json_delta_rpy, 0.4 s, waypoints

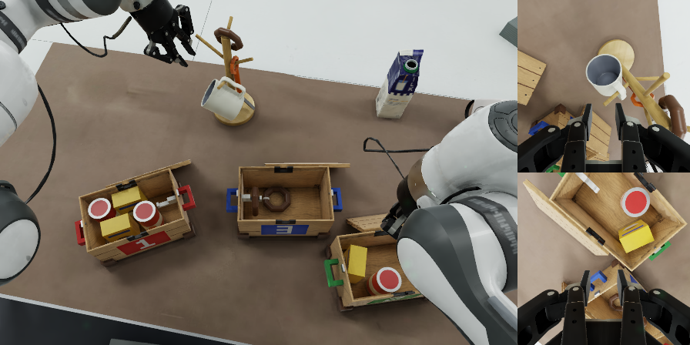R 416 -199 256, 10 3 -99, -86 50 -7, 34. L 710 278 273, 9 -31 -95, 91 -37 21, 31. Camera 147 0 880, 44 9 -89, 19 -98 -1

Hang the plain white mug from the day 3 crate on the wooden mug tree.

{"right": {"position": {"x": 0.6, "y": 0.3, "z": 0.0}, "rotation": {"roll": -0.2, "pitch": -0.1, "yaw": -0.3}}, "left": {"position": {"x": -13.2, "y": -31.3, "z": 22.6}, "rotation": {"roll": 32.1, "pitch": -18.2, "yaw": -37.6}}}
